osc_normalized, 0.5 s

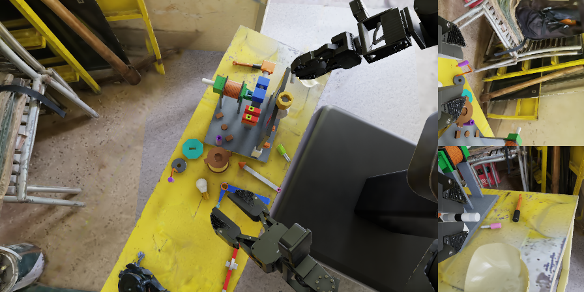R 280 -163 106, 62 41 -67, -66 -17 -73, 11. L 306 256 237, 87 -25 -43, -37 -91 -21, 36. Camera 314 268 913, 9 -18 -98, -90 -44 0

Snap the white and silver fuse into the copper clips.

[-0.176, 0.344, 0.035, 0.068, -0.317, 0.015, 1.00, 0.000, 0.000, 0.000, 0.000, 0.000, 0.000, 0.13]
